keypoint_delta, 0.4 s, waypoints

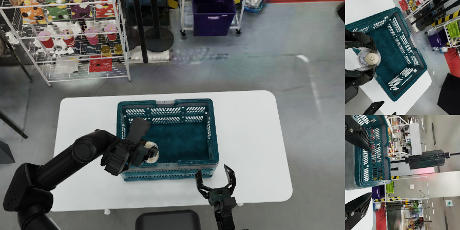R 151 1178 371, -15 2 99, 99 9 14, 94. L -91 1045 394, 30 82 49, 85 0 -52, 27. Camera 1473, -1 90 44, 100 1 0

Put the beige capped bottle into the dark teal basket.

L506541606471500519516500489
